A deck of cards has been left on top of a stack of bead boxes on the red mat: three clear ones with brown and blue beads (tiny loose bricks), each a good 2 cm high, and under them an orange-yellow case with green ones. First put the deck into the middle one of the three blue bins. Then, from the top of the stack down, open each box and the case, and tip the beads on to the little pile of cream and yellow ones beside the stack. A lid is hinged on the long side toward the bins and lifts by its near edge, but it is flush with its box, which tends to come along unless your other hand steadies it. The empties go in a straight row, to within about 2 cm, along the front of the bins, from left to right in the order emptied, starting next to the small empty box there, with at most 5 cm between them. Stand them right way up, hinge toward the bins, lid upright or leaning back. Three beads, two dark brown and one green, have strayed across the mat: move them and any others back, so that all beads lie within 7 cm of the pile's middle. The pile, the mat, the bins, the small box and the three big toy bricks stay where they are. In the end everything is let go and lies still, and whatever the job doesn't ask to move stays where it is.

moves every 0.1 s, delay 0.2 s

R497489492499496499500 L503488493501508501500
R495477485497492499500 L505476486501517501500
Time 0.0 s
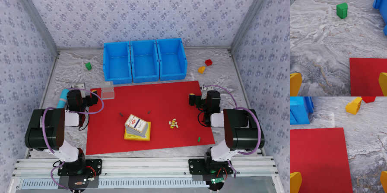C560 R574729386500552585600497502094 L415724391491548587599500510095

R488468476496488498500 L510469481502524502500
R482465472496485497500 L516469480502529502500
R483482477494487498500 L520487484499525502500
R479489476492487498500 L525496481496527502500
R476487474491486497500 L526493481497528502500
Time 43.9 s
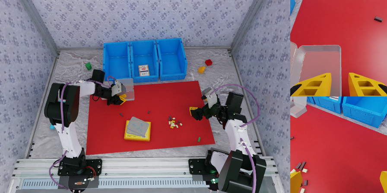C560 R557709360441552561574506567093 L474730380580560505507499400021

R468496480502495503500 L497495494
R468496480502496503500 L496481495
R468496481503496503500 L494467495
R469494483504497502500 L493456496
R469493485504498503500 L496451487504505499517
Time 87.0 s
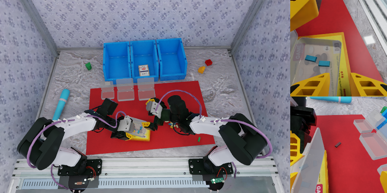C560 R496714350412541526521484597093 L485726326576563482479497402005

R504500529 L501502500
R502497520 L501502499
R504497510501497500500 L500502499
R513494495501497499500 L500494499
R523489486 L501485499
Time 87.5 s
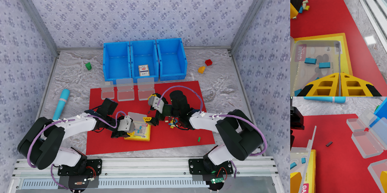C560 R498713356412540527522485596093 L486726327576562483479499402001

R520489486 L501485499
R528492489499501499500 L506472502496499501500
R535499493496505497500 L511459507494497502500
R543503494494508496500 L515450509492496502500
R544500496495508497500 L519452510490495503500
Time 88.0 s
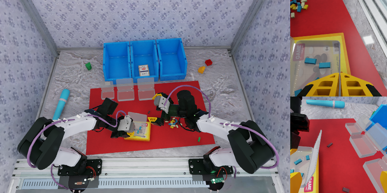C560 R509707354413538531527485595093 L488721328576563481480495402001

R544502499494507497500 L520459508487495505500
R543507500493507497500 L521466507485495507500
R542508500492507497500 L524474509483494508500
R541507499492506498500 L526478510483494508500
R540506500493506498500 L526479510484494508500
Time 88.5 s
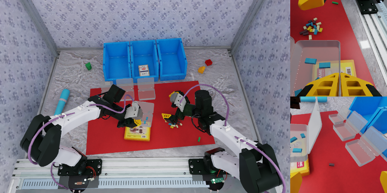C560 R525705357419540543541487590093 L496708334575562478484485402001

R539504503493506499500 L529480511485494507500
R538500505495505499500 L531482511485494507500
R537495508496505499500 L531484511485494507500
R537494511497505500500 L532487510485494507500
R537497511496505500500 L533487510485493507500
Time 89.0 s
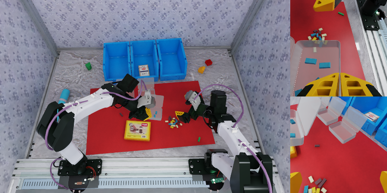C560 R543706360427544552555492583093 L509703341572563472491468406001

R535500510495505500500 L533488508485494507500
R531499510495505500500 L536490507485494507500
R528498510496506501500 L538492507484494507500
R524498508496506501500 L534493504485494507500
R524498509496507501500 L536495500484494507500
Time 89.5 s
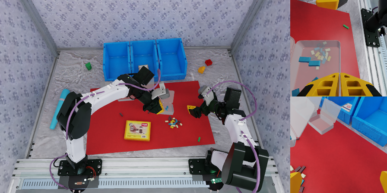C560 R558706366435548559565495575093 L524702347571563467499454411001

R526497511495508501500 L537495496484494507500
R526498512495508501500 L536495495485495506500
R531500514494511501500 L535498489483494507500
R535502516493513500500 L533499485481493508500
R541502519492516500500 L523497486468480515500
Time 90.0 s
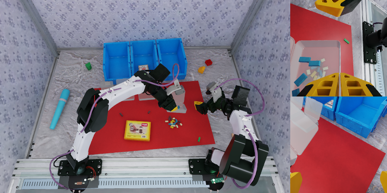C560 R569706371443549566574497567093 L541704349569562462509441420001

R543502520492517500500 L512494488457469522500
R533502515494514500500 L503492492463472519500
R521502509495509500500 L501489496458466522500
R512500506497505500500 L502489496453461525500
R510499506498503500500 L502489496445454529500
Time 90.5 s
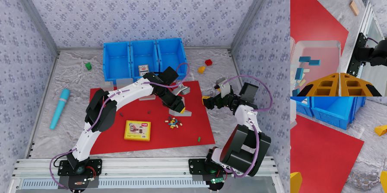C560 R579707375452553570583501555093 L545706347568561460546422458001

R509499506499503500500 L502489496442451531500
R509499506499503500500 L502489496440449533500
R507499504 L502490496439449533500
R505499503 L503495504449461522500
R503499501 L504499511461474512500
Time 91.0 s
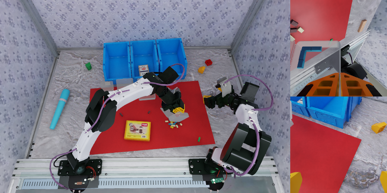C560 R581707376454554570584502554093 L545707348569561461573441536001

R501500500 L505503516472484503500
L504505518480490499500
L502499518483492495500
L501494514484494492500
L501494510484495492500
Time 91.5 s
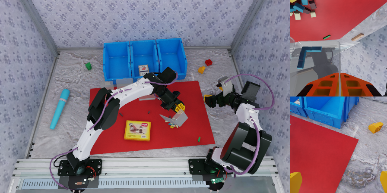C560 R581706376455554571585502553093 L545711352572555457565468569001

L500497507485496493500
L499495507486498491500
L497495506485498488500
L495494507485499487500
L497492506489499490500
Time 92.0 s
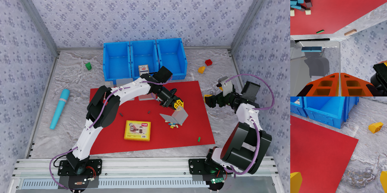C560 R581706376455554571585502553093 L544713354579540454558475578001

L501484506495500491500
L503484503498501493500
L501487501498501496500
L499490500497501497500
L499491500497501498500
